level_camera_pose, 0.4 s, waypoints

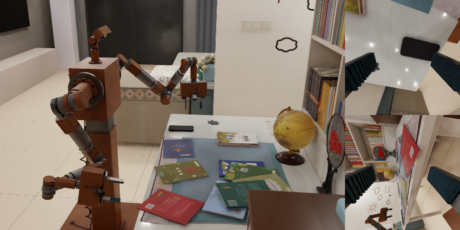R -224 814 1308, 98 19 4, -19 98 -1, 83. L 129 724 2134, 1 100 0, -99 1 -15, 88. Base. Head 0 52. Camera 877, 0 34 94, 100 0 0
R444704577598519504481598499083 L532681784501600500401501485088 B500500500 E500500

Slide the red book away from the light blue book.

R443703577598517502483598499082 E500499
